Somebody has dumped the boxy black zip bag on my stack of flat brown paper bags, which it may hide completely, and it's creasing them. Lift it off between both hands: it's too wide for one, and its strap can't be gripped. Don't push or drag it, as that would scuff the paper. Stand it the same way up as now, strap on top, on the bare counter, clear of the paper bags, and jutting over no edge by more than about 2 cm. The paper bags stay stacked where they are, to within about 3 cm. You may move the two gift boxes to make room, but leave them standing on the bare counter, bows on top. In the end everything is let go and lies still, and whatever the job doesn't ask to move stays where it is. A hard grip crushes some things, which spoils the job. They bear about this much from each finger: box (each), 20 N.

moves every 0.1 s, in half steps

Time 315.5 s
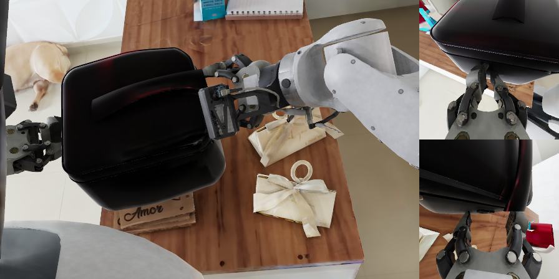C555 R477634361416547527486433573076e574610278 L425635349584537539542500409003e329621259

R483476519499498508500 L533470545503506493500
R486472533499500508500 L534466563505504493500
R482472536499498506500 L534466563505504493500
R482470536499498508500e487482539 L536466563503504493500
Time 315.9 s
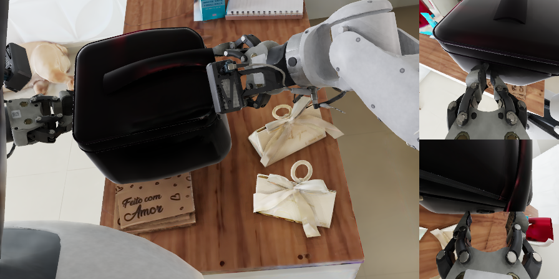C555 R481633370418548531490434574076e572610282 L428633361584537539542500409003e330622272

R480470536501498508500e486476537 L538464562503504493500
R482470536499496508500 L542464562505506493500
R480470538499496508500 L544466561505506493500
R478472536501496508500 L543466559503504491500
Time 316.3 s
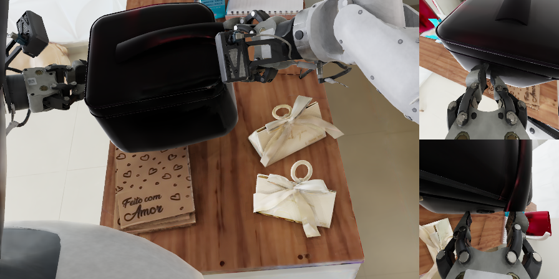C555 R486631382420548536494434575076e570607288 L432631375584537539542501409003e337627286

R478474535501498508500e482480534 L547468559503506491500
R480474534499498508500e484474533 L551470558505506493500
R482474534501498508500 L553470556505506493500
R481476532501498508500 L557470555503508493500
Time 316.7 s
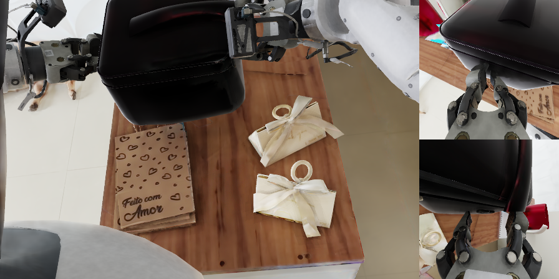C555 R491630394422548541499433575076e567603293 L437630391584537540543500410003e347629300

R483478531501498508500 L561474554503508493500
R485478531501498508500 L565474553503506491500
R488484524501500508500e487480521 L572480548503506491500
R493490519501502508500e494480511 L579484545505508493500
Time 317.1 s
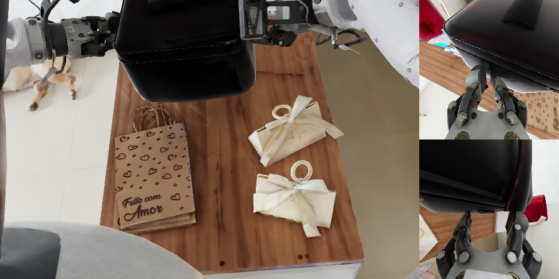C555 R498631403426548547505433574076e565602296 L444631405583538541544500410003e358628310

R499490516501502508500 L586486539504510491500
R502498512501502508500 L593492530503510491500
R504506509501500508500 L595498521503508491500
R501512506501498508500 L596504513503510493500
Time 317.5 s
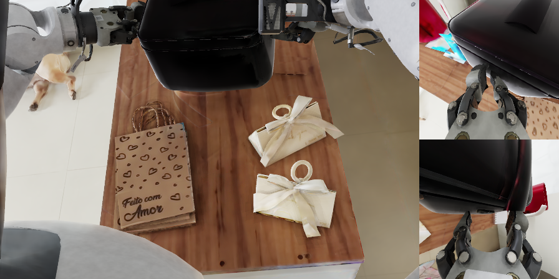C555 R508635408430548553510433574076e565601296 L454636415583538542545500411003e369627318

R490528502502496510500 L586518503503512491505
R478536500502494510500 L575526497504512491505
R467530496499492508500e488506512 L565520488503510491500
R454522494501490508500e486504515 L554512484503510493500
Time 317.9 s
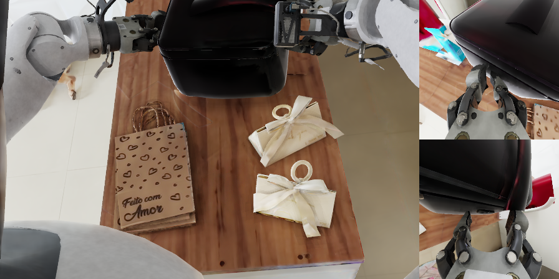C555 R513644409431548555513434574076e565603296 L459645418583538541544500410003e375627320

R448516493503490508500 L549506481503510491500
R444516492501490508500 L549506477503510491500
R443514490501488508500 L550502475503510491500e509498503
R443504490501488508500 L552492474503512491500e507494505
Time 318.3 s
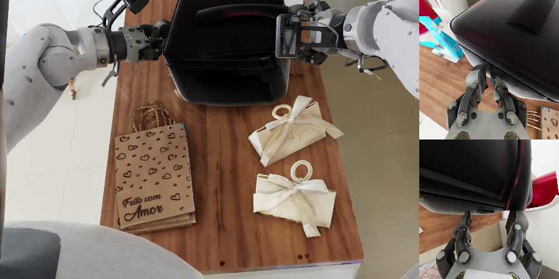C555 R514651410432548555512433573076e564605297 L460652418583538542545500411003e376628319

R439498491502488510500 L548486475503512491500
R438492493502488510500 L549480477504512491500
R439492491502488510500 L549480477504512491500
R439494489503488508500 L550484475503512491500
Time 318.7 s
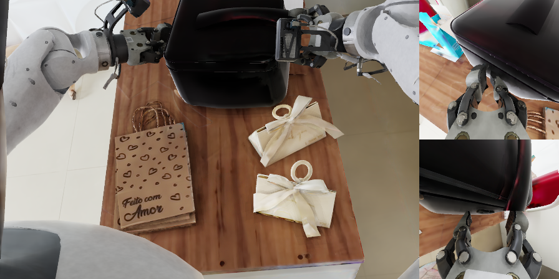C555 R513653410432548555513433573076e563606298 L460654419583537542545501411003e376627320

R439498489501488508500 L552488472503512493500
R439500487501488508500 L552492470503512493500
R437498487501488508500 L552494470501512494500
R437496487499488508500 L552492470499512494500
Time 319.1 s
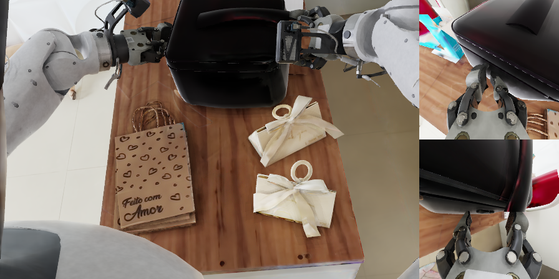C555 R514654411432547556513432572076e563606298 L460654419583535543545501411003e376627320

R438494485499486508500 L551492468499512496500e509496504
R438494485499486508500 L549492469499512496500e507496505
R436494483499488506500 L547492467501514496500
R436494483499488506500 L547492467501514496500
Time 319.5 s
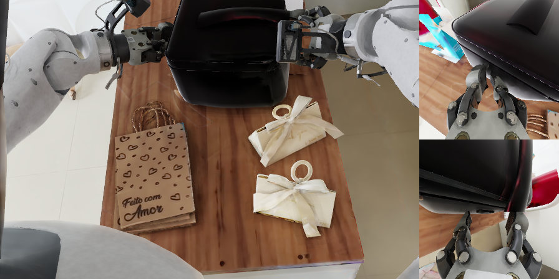C555 R514654411432547557514432572076e562606298 L460654419583535543546501411003e376626320

R436494483499486506500 L547492467499512496500
R438494483499486508500 L547492467499512496500
R438494483499486508500 L547492467501514496500
R436494483499486508500 L547492467501514496500
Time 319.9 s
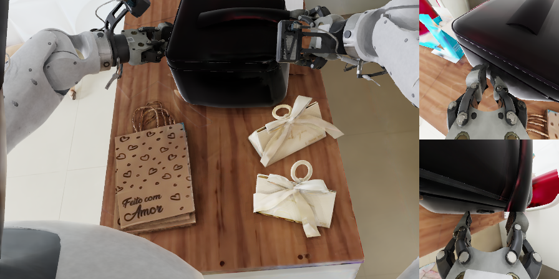C555 R514654411432547556514432572076e562606298 L460654419583535543546501411003e376626320

R436494483499486506500 L547492467499512496500
R436494483499488506500 L547492467499512496500
R436492483499488506500 L547492467499512496500
R500500500500500500500 L547492467501514496505
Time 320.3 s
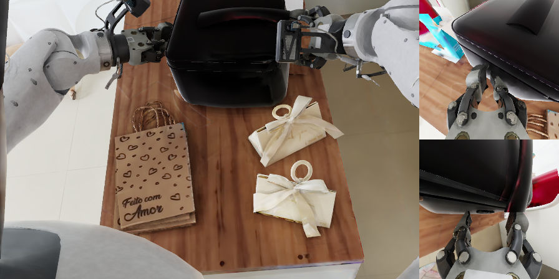C555 R514654411432547557514432572076e562606298 L460654419583535543546501411002e376626320

L547492467501514496505
R495500497 L547492467499512496505
R483496495 L540492472499510496505
R483496495 L536492475499510496505
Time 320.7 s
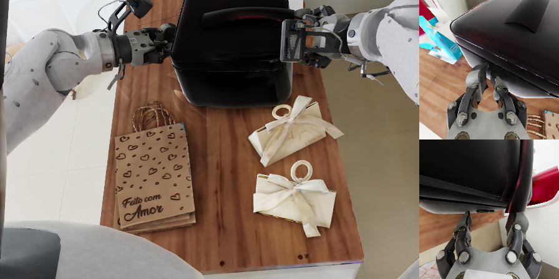C555 R516654411433548557514432572076e563606298 L462654418584535542544501410002e376627320

R482496493 L536492475501510496505
R484496493 L535492477501510496505
R484496493 L535492477499508496505
R484496493 L531492478500508498505
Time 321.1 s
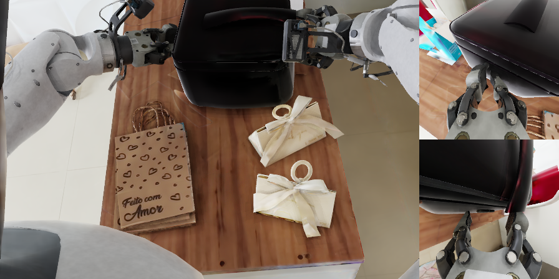C555 R517654411433548557514432572076e563606297 L463654417584535541544501410002e376627320

R484496493 L531492480500508498505
R485496495 L529492481502508498505
R485494495 L529492481501508496505
R487494494 L527492483501508496500
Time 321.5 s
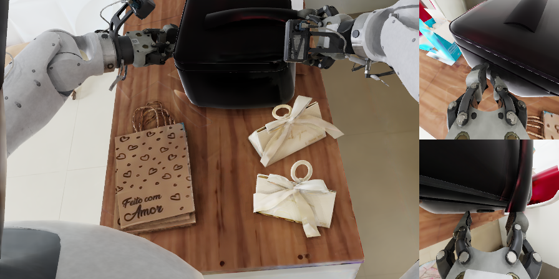C555 R518654411433548557514432572076e563606297 L463654417584535541543501410002e376627320

R487494496 L527492483499508496500
R485496497 L525492483500506498505
R485496497 L525492483500506498500
R483496497 L524492486502506498500
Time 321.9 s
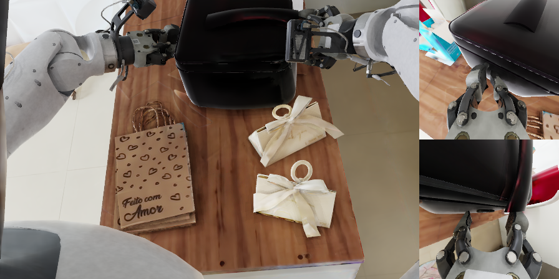C555 R518654411433548557514433573076e563606297 L463654417585535540543501410003e376627320

R483496497 L524492486502506498500
R483496497 L524492486500506498500
R495494495 L510490486499506496500
R509492492 L498490488501506496500
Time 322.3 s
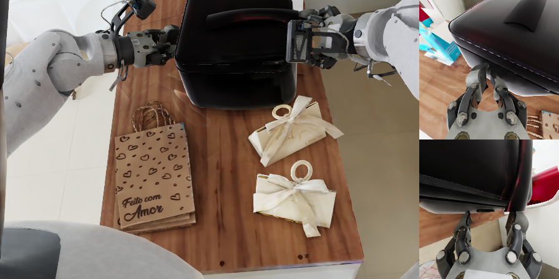C555 R518654410432547556513433573076e563606297 L463654416585535539542500409003e376627320

R516488489 L488486488502506498500
R520486488 L484484491
R518488489 L482486493
R515490491 L485494495
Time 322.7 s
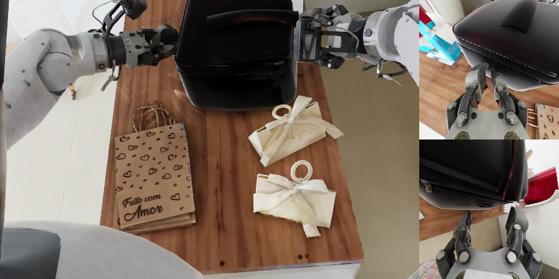C555 R521652408431547556513433573076e565605295 L460651414586534538540500408004e373627319

R513490494 L487494496
R513492494 L489494496
R511492492 L489494496e480492500
R511492492 L489494494e478490500
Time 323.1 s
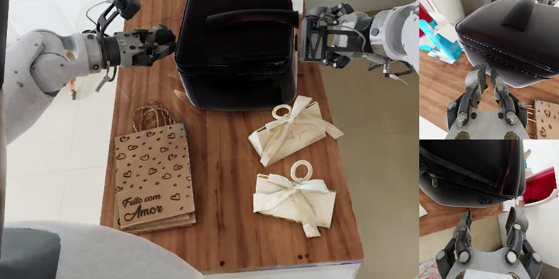C555 R523651407431547556513433573076e566604294 L458651414586534538540500408004e370626319

R509494494 L489496496
R508496497 L496494499
R504498497
hold
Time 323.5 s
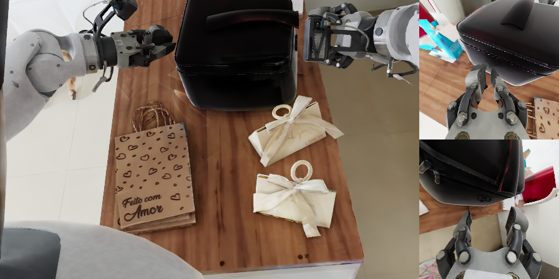C555 R524650406432547556513433573076e567603293 L457650413586534538540500408004e368626318

hold
hold
R514480489500502500540 L479484498500498500540
R531464480500502498540 L458472493500496500540
R543452480502504498533 L444466494500494500540
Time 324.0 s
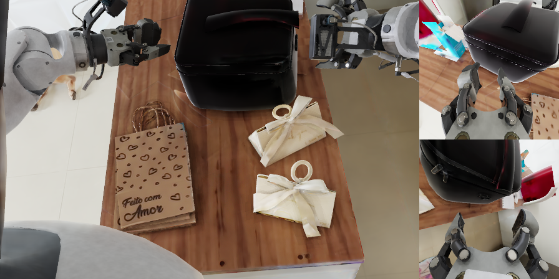C555 R526648404432547556513433573106e569602291 L453647413586534539541500409035e365625317

R543452480502504498514 L446468492500496502540
R526472487502502500505 L468480494500498502540
R511488496 L489494498500498500540
L502502498500500500540
